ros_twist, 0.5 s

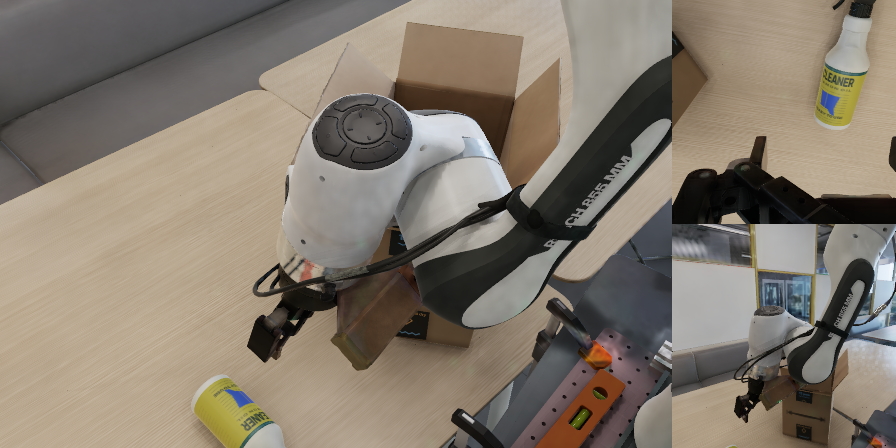R 407 232 267, 27 -3 -96, -4 100 -4, 84. Camera 78 534 877, 47 -53 -71, -75 -67 0

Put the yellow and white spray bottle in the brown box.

twist: {linear: {x: -0.002, y: 0.053, z: -0.111}, angular: {x: -0.01, y: -0.06, z: -0.09}}
gripper: {position: 0.084}
